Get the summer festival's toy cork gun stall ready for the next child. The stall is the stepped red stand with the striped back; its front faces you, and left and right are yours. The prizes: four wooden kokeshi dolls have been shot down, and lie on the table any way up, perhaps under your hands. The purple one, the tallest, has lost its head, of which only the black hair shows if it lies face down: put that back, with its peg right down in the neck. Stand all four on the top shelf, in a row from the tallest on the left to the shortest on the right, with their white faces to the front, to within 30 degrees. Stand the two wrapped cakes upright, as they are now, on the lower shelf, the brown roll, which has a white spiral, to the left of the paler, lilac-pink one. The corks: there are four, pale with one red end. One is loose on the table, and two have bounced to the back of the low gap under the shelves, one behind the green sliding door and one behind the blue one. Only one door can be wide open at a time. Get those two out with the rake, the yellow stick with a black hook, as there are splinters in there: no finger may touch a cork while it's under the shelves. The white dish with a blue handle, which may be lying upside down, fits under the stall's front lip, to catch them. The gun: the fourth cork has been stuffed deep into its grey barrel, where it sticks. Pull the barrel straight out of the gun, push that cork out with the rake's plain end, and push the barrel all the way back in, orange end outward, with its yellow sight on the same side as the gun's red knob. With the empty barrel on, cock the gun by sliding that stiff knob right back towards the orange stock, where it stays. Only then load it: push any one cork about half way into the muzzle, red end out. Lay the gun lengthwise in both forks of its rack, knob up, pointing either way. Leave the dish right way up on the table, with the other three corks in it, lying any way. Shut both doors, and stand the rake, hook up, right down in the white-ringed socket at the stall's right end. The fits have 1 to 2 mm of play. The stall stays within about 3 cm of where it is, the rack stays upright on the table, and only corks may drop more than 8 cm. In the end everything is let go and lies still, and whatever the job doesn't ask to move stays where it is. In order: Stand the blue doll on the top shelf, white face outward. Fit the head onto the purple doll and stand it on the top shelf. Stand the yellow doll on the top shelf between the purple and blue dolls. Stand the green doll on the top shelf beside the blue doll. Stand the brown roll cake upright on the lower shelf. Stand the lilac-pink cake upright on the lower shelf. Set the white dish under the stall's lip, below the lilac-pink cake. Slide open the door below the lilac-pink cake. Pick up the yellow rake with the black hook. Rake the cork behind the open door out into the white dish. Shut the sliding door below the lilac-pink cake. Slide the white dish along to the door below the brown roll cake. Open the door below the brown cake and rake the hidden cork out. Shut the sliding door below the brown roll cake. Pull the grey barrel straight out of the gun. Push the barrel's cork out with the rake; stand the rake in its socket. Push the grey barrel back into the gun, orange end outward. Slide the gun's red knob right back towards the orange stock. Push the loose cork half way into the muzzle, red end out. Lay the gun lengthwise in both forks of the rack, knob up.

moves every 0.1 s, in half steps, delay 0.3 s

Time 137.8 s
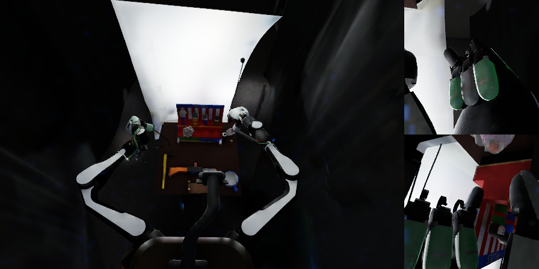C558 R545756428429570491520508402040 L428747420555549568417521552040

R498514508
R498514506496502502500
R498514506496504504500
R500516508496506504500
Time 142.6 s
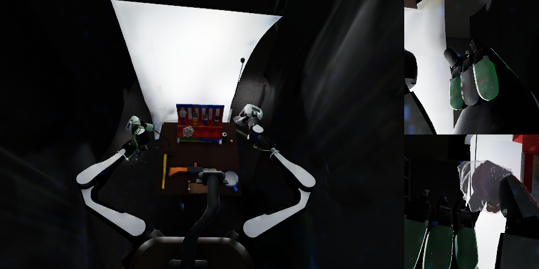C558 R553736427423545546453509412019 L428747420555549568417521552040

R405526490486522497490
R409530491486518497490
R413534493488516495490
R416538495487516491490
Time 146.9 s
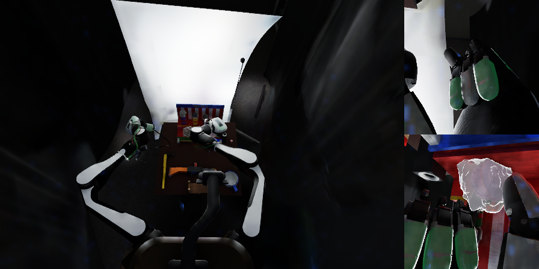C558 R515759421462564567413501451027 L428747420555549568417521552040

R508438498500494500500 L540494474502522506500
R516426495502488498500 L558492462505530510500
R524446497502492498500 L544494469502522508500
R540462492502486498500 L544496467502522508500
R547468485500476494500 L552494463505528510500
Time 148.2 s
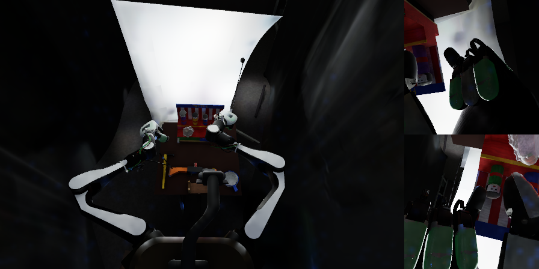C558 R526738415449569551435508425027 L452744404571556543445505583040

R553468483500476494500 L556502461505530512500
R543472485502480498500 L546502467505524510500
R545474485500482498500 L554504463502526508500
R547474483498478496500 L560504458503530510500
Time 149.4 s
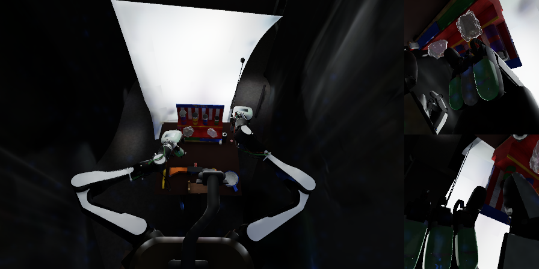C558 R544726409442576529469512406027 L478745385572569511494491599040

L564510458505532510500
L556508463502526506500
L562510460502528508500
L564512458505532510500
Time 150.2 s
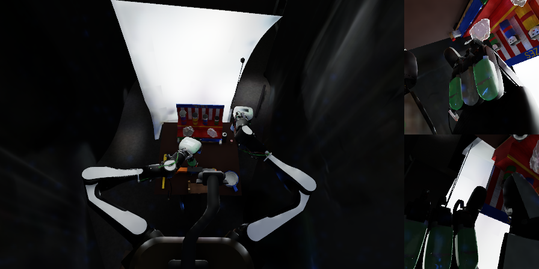C558 R544726408441576529469512406027 L498749373562578491531487594040

L562514458500528506495
L564518458505530510495
L556516463502526508500
L561516456500528506500
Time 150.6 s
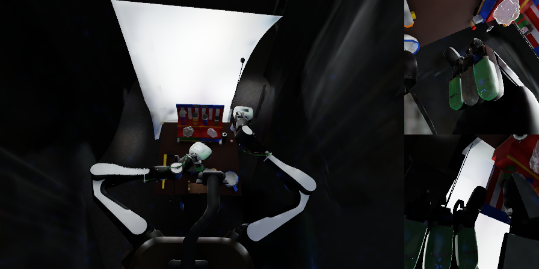C558 R544726408441576529469512406027 L507751366554582482548487587040

L565518456502530508500
L558516462502526508500
L563516456500528508500
L565520454503530510500
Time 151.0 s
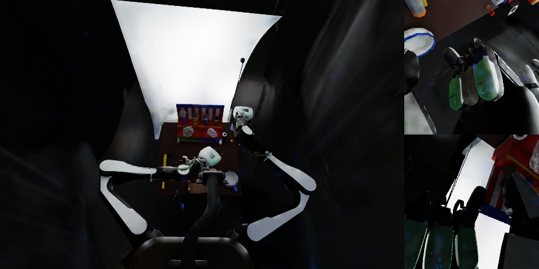C558 R544726408441576529469512406027 L517754360544587476563489577037

L560516458500526506500
L563516456500528506500
L564520458502530508500
L560518460502526506500
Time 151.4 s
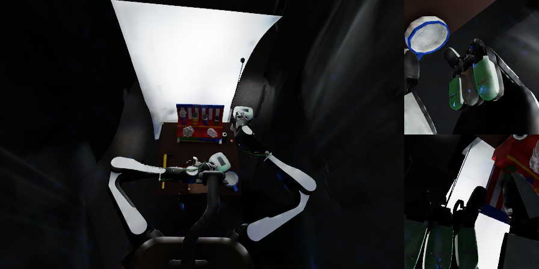C558 R544726408441576529469512406027 L525758354534590473575492566037

L554516459500522504500
L546516465500520506500
L538514472500516504500
L535510476500514502500
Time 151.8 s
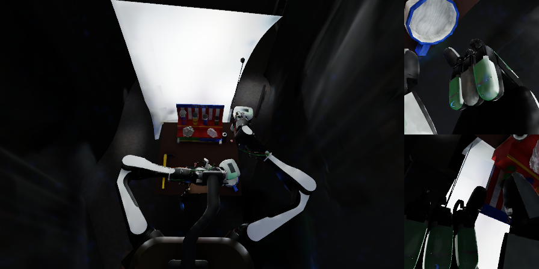C558 R544726408441576529469512406027 L535761348523592469586495551037

L527508480500512504500
L521506483498508502500
L519504485500506500495
L517506487502508502495
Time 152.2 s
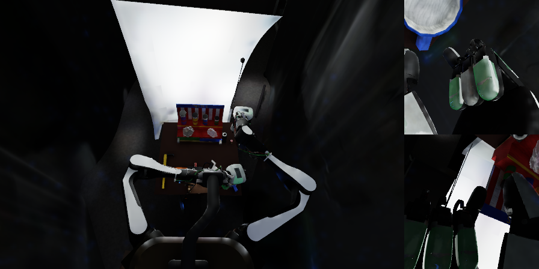C558 R544726408441576529469512406027 L541764343516594468591499541037

L517506487500508502500
L517506487498506502500
L513504491
L510500493
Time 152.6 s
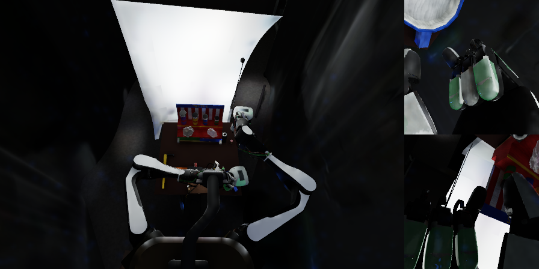C558 R544726408441576529469512406027 L544765341513594468593500537033

L506500496
L504500498
hold
hold
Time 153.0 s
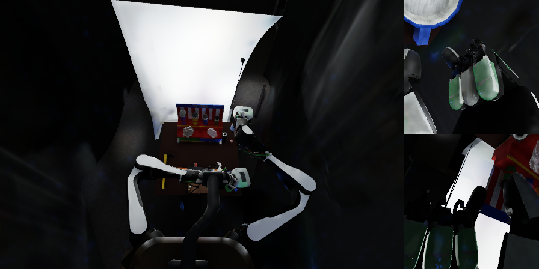C558 R544726408441576529469512406027 L546766340511594467594501535033

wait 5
L500506500
L500512500
L500526500
L502534500
L500530500
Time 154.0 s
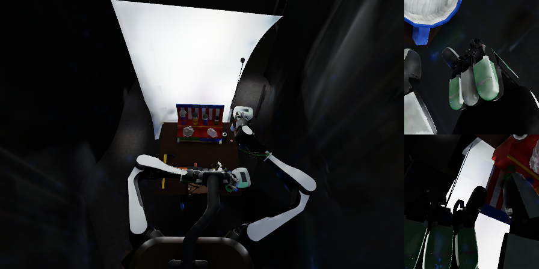C558 R544726408441576529469512406027 L546767340511594468594501535033

L502526498
L502522498
L502520498
L502518498
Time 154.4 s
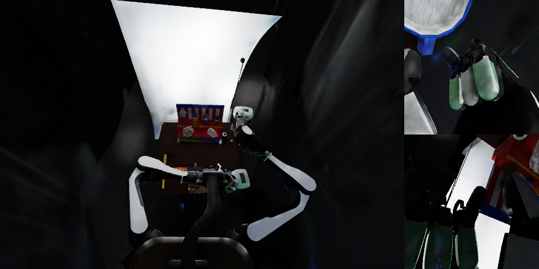C558 R544726408441576529469512406027 L546771340511594468594501535033

L502516500
L502516498
L500516498
L500510498500500500469
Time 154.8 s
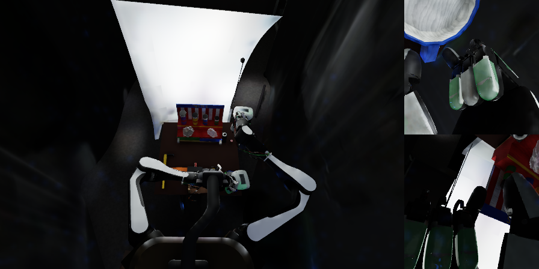C558 R544726408441576529469512406027 L546775341511594468594501535033

L500504498500500500469
L500502500500500500483
L500500500500500500489
L500500500500500500489
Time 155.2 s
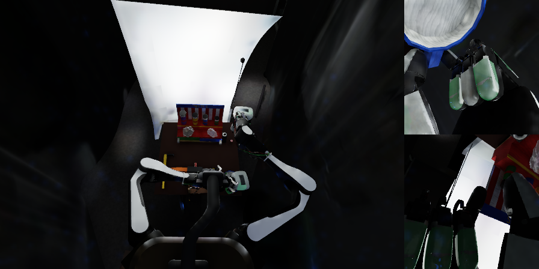C558 R544726408441576529469512406027 L547777340511594468594501535017

L500500498500500500489
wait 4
L500476500
L500452502500500498490
L486440527501500490490
L469442556503498484490
L449466579505496488490
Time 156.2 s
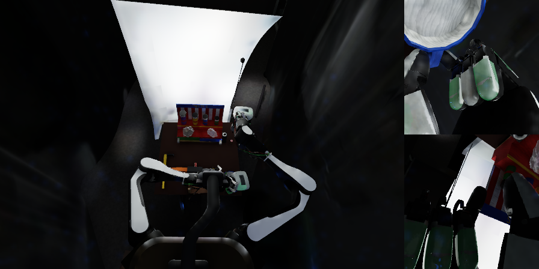C558 R544726408441576529469512406028 L547776339511594467594502535015

L441484590506494492490
L447492579504496492490
L451496577504498496490
L449502577506500498490
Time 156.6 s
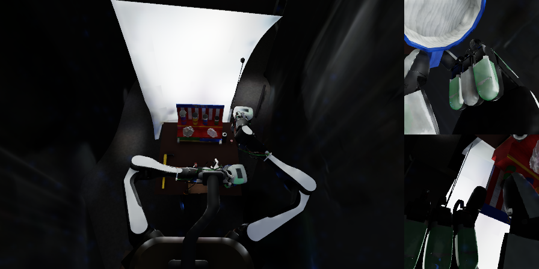C558 R544726408441576529469512406028 L543767347518593468594492533015

L452502571
L452506573502500502490
L452512573500500506490
L452514573503502510490
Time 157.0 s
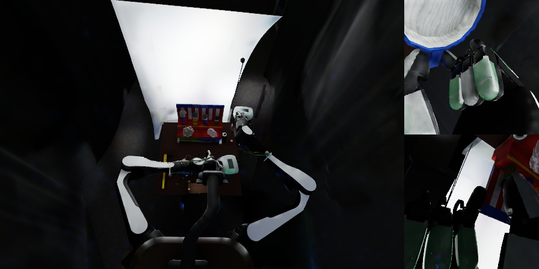C558 R544726408441576529469512406028 L535766359522593470594488532015

L458514569507504512490
L469512552500500508490
L476512539
L482508531500500504490
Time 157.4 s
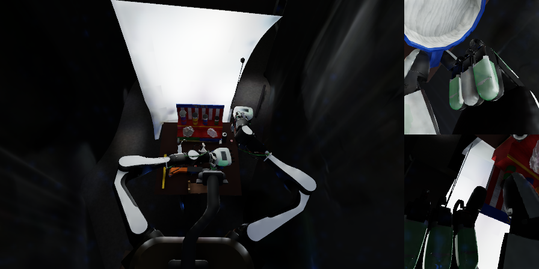C558 R544726408441576529469512406028 L528769369519593469595490531015

L485508523
L491506519500502504490
L497502510
L498500508
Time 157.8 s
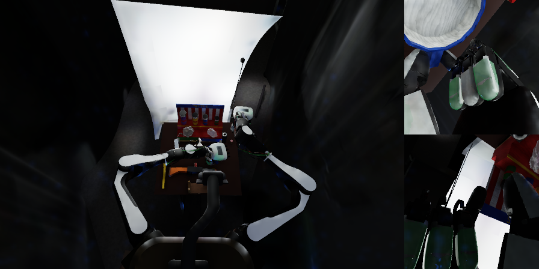C558 R544726408441576529469512406028 L522771378515594470595495531015

L497502510498500502490
L493504512
L493504516500500502490
L497502510
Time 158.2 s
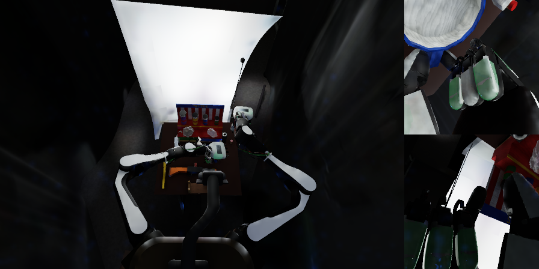C558 R544726408441576529469512406028 L521772380513594469595497530015

L500498504
hold
hold
hold
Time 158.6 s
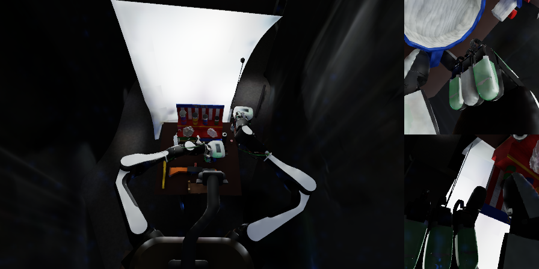C558 R544726408441576529469512406028 L520773383512594468595498531015

L502504502
L502512504
L505518510500502502490
L503522514
L505514512
L503508512
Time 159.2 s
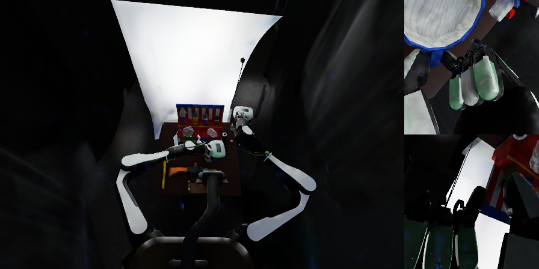C558 R544726408441576529469512406028 L520774383512594469595498530015

L503504514
L499502518
L497502520
L499500516
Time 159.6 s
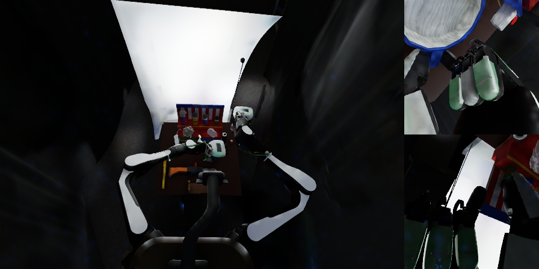C558 R544726408441576529469512406028 L521776385511594469596499529015

L501500514
L503498512
L502498508500500498525
L502498504500500498525
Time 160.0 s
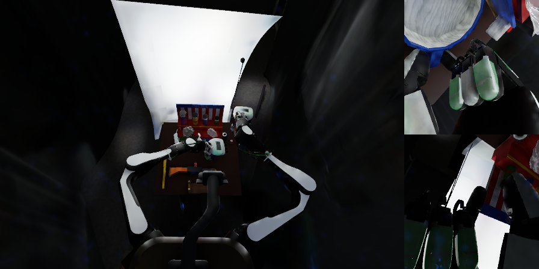C558 R544726408441576529469512406028 L520777388511594469595499530015

L500500500500500500519
L500500500500500500511
L500500500500500500507
L500500500500500500506
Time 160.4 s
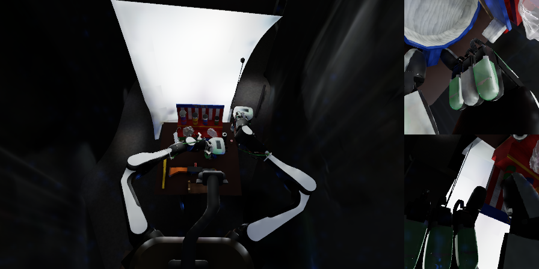C558 R544726408441576529469512406028 L520777390511594469596498529024

L500500500500500500505
hold
hold
hold
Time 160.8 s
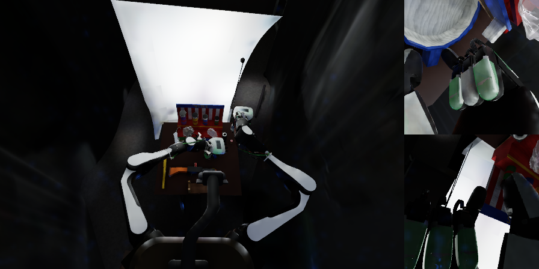C558 R544726408441576529469512406028 L520777390511594469596498529029

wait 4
R508492500 L500478500
R516484499 L500456500
R536464500 L515426511508502496496
R554448501 L527412520516504493500
R548456503 L540430532523504489491
R536470504502504504500 L552454537529506486492
R520486501 L541480522517504491495
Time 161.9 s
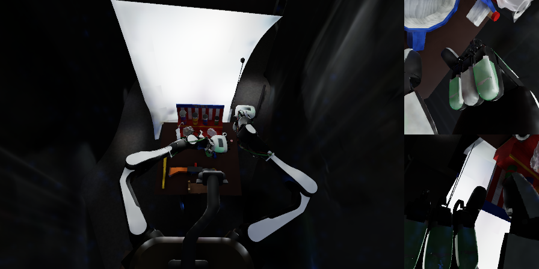C558 R548721408442577527471511405028 L524768390512595471596497528030

R508494500 L543496513514504493488
L543502517518506493489
L535508512512504493493
L529514508508502494493
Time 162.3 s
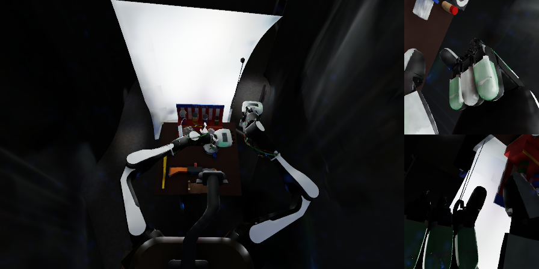C558 R554716408441576529470512405028 L531758397518598487596485523022

L525516509508502496494
L520518505506502496500
L518514503506502498500
L514512501504502498500
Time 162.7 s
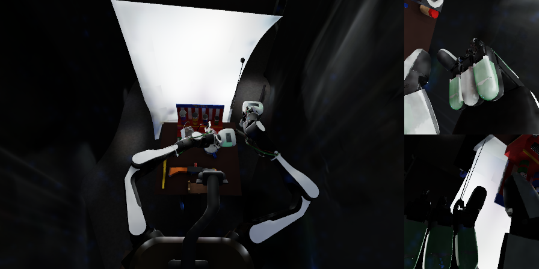C558 R554716408441576529470512405028 L537759400522597497596479519009

L510508501
L510510501502502498496
L510512505
L510514503502500498500
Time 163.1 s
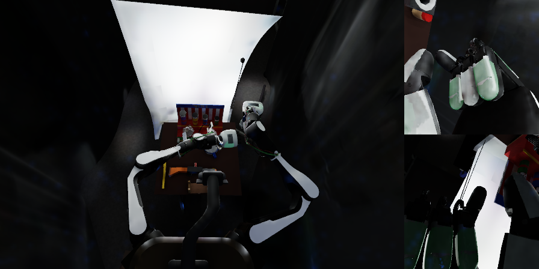C558 R554716408441576529470512405028 L540760402524597501596476516005

L506510502
L504506496
L500504498
hold
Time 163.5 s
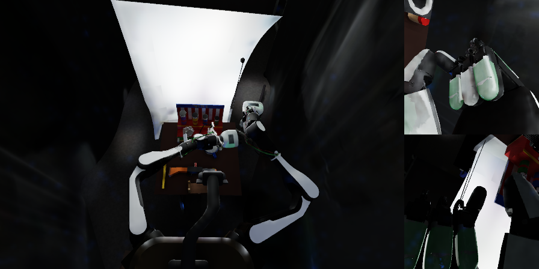C558 R554716408441576529470512406028 L542762403525597504595474515000

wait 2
L500512506
L501522512
L487534519
L479540521
L453528517
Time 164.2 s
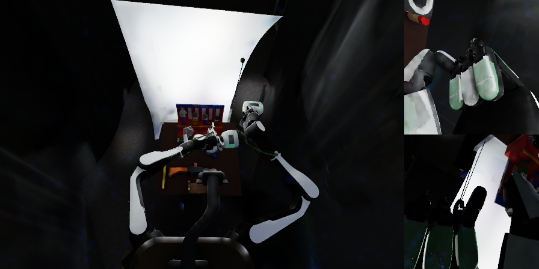C558 R554716408441576529470512406028 L542763403526597503595474515000

L432514510
L420502503
L404504510
L429506512
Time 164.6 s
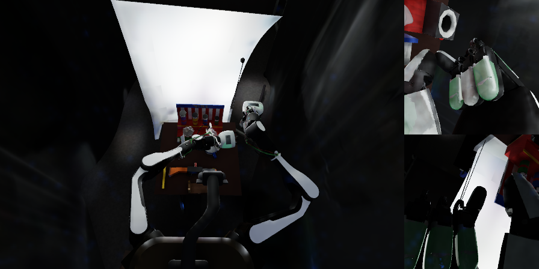C558 R554716408441576529470512406028 L538768406526597504596474513000

L427506512
L417506513
L431506512
L435506512
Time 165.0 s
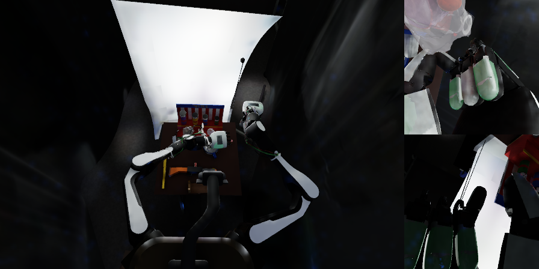C558 R554716408441576529470512406028 L528768405528596502595472513000

L433508512
L435508512
L439508512
L457508511502496504500
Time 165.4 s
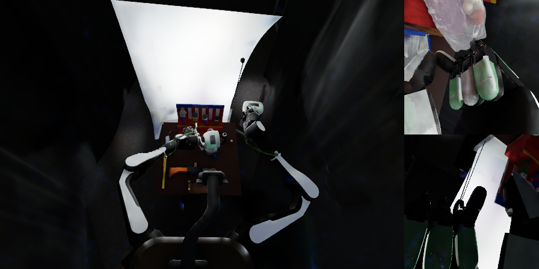C558 R554716408441576529470512406028 L518768405528596502595472512000

L471508512502496504500
L490488497500496506500
L503468480500494506500
L513462479492486502500
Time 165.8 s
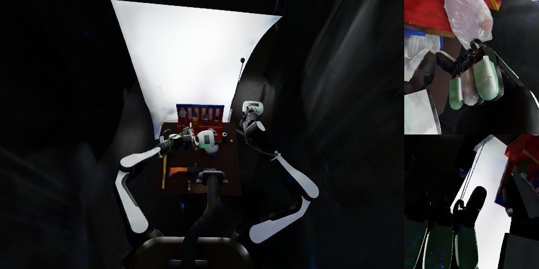C558 R554716408441576529470512406028 L512768405528596502595472512000

L523466479482480499500
L523480487478474499500
L523486491476472499500
L524492493476472497500
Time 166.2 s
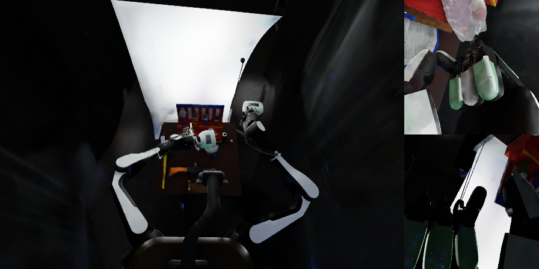C558 R554716408441576529470512406028 L513764402525597499595476520000

L526492494480472497500
L531496486478472495500
L533498486478472495500
L531500486478470495500
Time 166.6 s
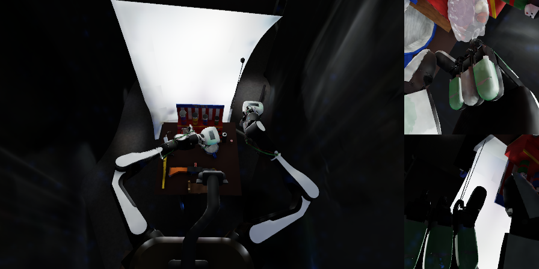C558 R554716408441576529470512406028 L516762401528595487588480544000

L529500488480470495500
L531502486480470493500
L531504486480470493500
L529506488484470493500
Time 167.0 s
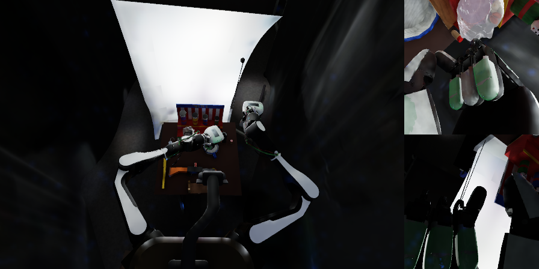C558 R554716408441576529470512406028 L520762399534592480577485561000

L531506486481468491500
L529508486484470493500
L529510484483468491500
L529512484485468491500
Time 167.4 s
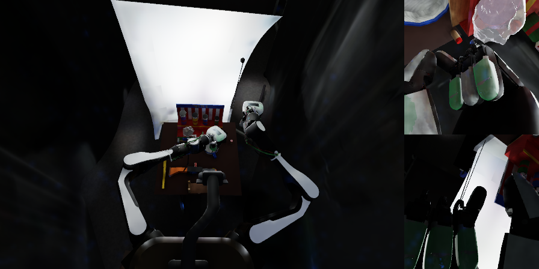C558 R554716408441576529470512406028 L526763397546585475558492581000

L529514484485468491500
L529518484487468489500
L529520484487468489500
L525522484489468491500
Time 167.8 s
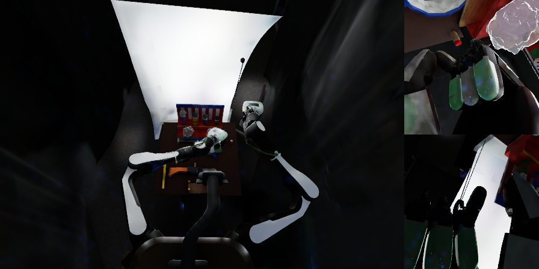C558 R554716408441576529470512406028 L530764395557579477540498592000

L525520484491472490500
L519516489496480494500
L515512491496484496500
L514510493498484494500
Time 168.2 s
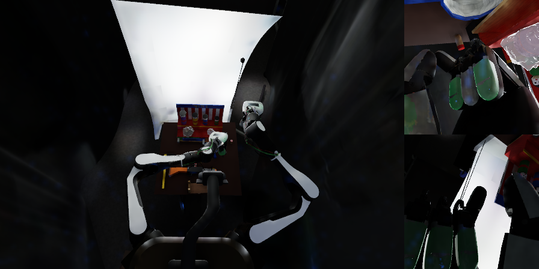C558 R554716408441576529470512406028 L535767392569571486515505599000

L514512493498484494500
L511514491496486496500
L512512493498486496500
L510508495498488496500
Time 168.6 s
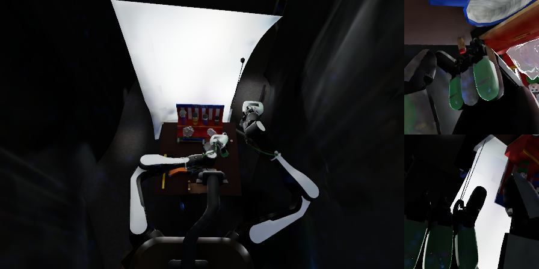C558 R554716408441576529470512406028 L538769391574567493503507600000

L506506496498494498500
L504502498
hold
hold
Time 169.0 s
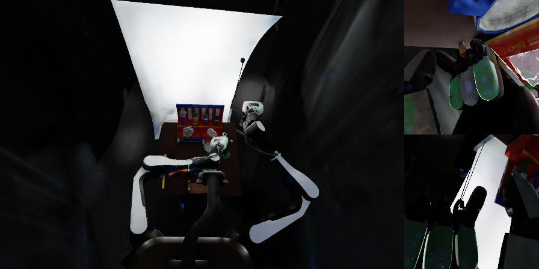C558 R554716408441576529470512406028 L540771390576565498495509599000

hold
L490500501502504502514
L484496499502510502505
L464490496502522504505
L440486502504530508505
L420484509509532510506
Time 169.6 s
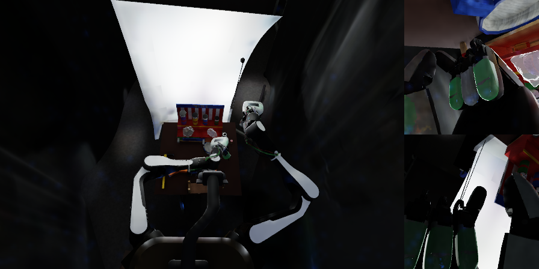C558 R554716408441576529470512406028 L541771389576565497496509600000

L413482511509532510506
L410482507511532509507
L412480507511532509507
L410482505513534511508
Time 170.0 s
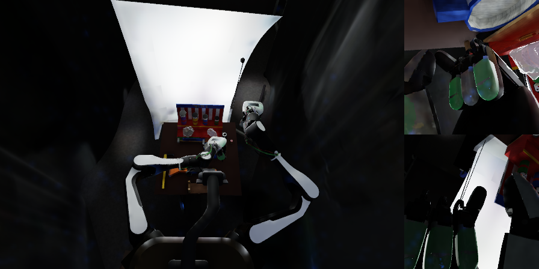C558 R554716408441576529470512406028 L532770387570569482519506598001

L412484505513532511507
L410486503515532511509
L412486503515532509508
L410488501515532511510
